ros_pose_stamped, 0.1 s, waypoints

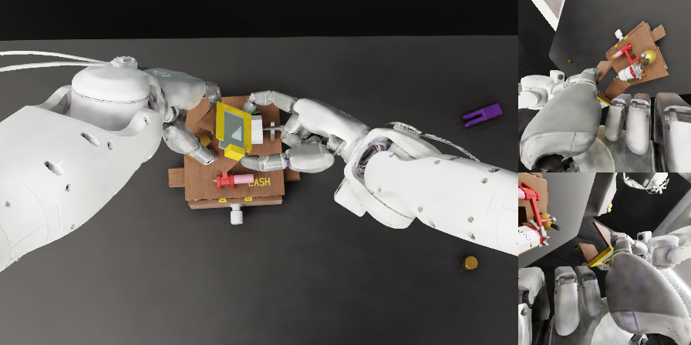R 492 -23 235, -6 91 -41, -94 9 33, 72, tips -59 -52 198, -56 -135 198, -23 -75 100, -5 -78 94, 15 -85 83. L 501 41 247, -32 -20 -93, 95 -9 -30, 60, tips -49 64 199, -48 136 199, -17 77 102, 2 78 96, 21 80 84. Camera 260 -6 1026, 23 -3 -97, -11 -99 0
right_pose: {position: {x: 0.4916, y: -0.0225, z: 0.2351}, orientation: {x: -0.497, y: 0.678, z: 0.456, w: 0.293}}
right_gripper: {position: 0.0717}
right_thumb: {thumb_x: -0.0589, thumb_y: -0.0517, thumb_z: 0.1984}
right_index: {index_x: -0.0558, index_y: -0.1351, index_z: 0.1976}
right_middle: {middle_x: -0.0233, middle_y: -0.0750, middle_z: 0.0997}
right_ring: {ring_x: -0.0046, ring_y: -0.0782, ring_z: 0.0943}
right_little: {little_x: 0.0150, little_y: -0.0851, little_z: 0.0834}
left_pose: {position: {x: 0.5007, y: 0.0405, z: 0.2468}, orientation: {x: -0.715, y: -0.673, z: 0.187, w: 0.036}}
left_gripper: {position: 0.0598}
left_thumb: {thumb_x: -0.0495, thumb_y: 0.0643, thumb_z: 0.1991}
left_index: {index_x: -0.0485, index_y: 0.1356, index_z: 0.1987}
left_middle: {middle_x: -0.0170, middle_y: 0.0766, middle_z: 0.1021}
left_ring: {ring_x: 0.0019, ring_y: 0.0785, ring_z: 0.0956}
left_little: {little_x: 0.0215, little_y: 0.0802, little_z: 0.0844}

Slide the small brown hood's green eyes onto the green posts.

right_pose: {position: {x: 0.4905, y: -0.0144, z: 0.2311}, orientation: {x: -0.497, y: 0.678, z: 0.455, w: 0.293}}
right_gripper: {position: 0.0746}
right_thumb: {thumb_x: -0.0588, thumb_y: -0.0518, thumb_z: 0.1984}
right_index: {index_x: -0.0558, index_y: -0.1349, index_z: 0.1977}
left_pose: {position: {x: 0.5009, y: 0.0408, z: 0.2469}, orientation: {x: -0.714, y: -0.674, z: 0.186, w: 0.038}}
left_gripper: {position: 0.0157}
left_thumb: {thumb_x: -0.0495, thumb_y: 0.0642, thumb_z: 0.1991}
left_index: {index_x: -0.0485, index_y: 0.1357, index_z: 0.1987}
left_middle: {middle_x: -0.0169, middle_y: 0.0765, middle_z: 0.1022}
left_little: {little_x: 0.0214, little_y: 0.0802, little_z: 0.0843}
